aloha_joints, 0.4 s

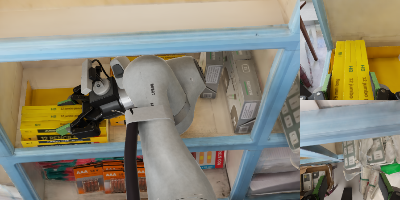R joints -3 -63 -8 -159 -4 125 -7, 350 -365 307, 50 0 -87, 1 -100 1, 88. L joints 71 -77 -101 -118 -18 97 -103, 414 191 67, -11 90 -41, 99 11 -1, 64. Camera -130 -36 941, 57 2 -82, 4 -100 0
[1.245, -1.349, -1.770, -2.055, -0.313, 1.694, -1.794, 0.73, -0.050, -1.104, -0.143, -2.781, -0.074, 2.190, -0.115, 1.00]

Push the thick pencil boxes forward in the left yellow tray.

[1.214, -1.346, -1.778, -2.100, -0.346, 1.705, -1.810, 0.28, -0.050, -1.104, -0.143, -2.781, -0.074, 2.190, -0.115, 1.00]
